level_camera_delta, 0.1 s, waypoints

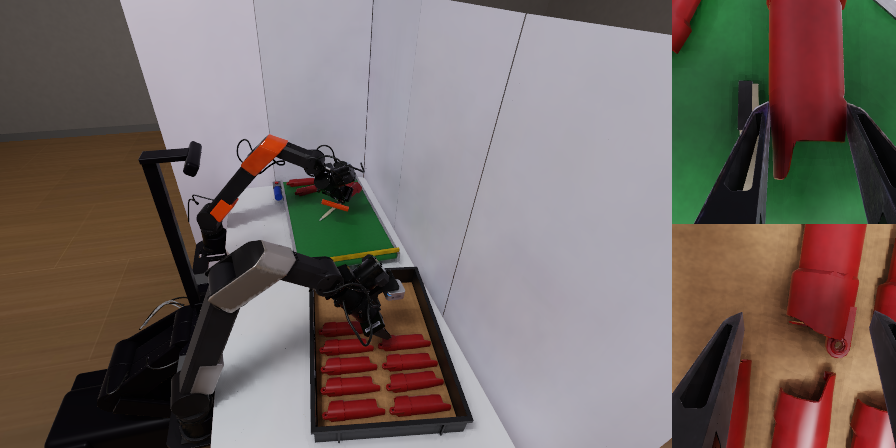R 116 713 547, 56 82 13, 22 0 -98, 57. L 34 685 1104, 39 68 62, 85 0 -53, 36. Camera 781, 0 59 81, 100 0 0

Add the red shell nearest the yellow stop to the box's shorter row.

R471475525500476499501 L477489475499522500464
